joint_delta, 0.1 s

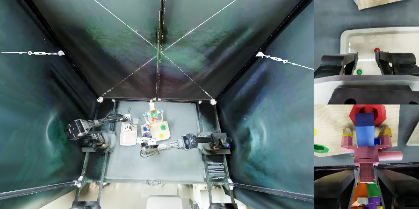R joints 10 48 -41 -44 95 -73, 55 74 118, 71 -4 -70, 8 100 2, 19. L joints 35 -13 50 -12 42 44, 136 237 62, -1 -25 -97, -100 1 1, 29. Camera -218 19 1240, 44 -2 -90, 1 -100 2

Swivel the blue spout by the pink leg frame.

R500499499504500499511 L500500500500500500501
